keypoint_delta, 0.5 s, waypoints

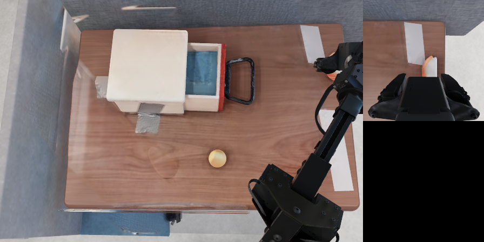R 253 698 292, 0 92 40, 100 0 1, 51. Camera 765, -6 96 26, 100 6 0

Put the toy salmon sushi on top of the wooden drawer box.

R513545511500500499500500499
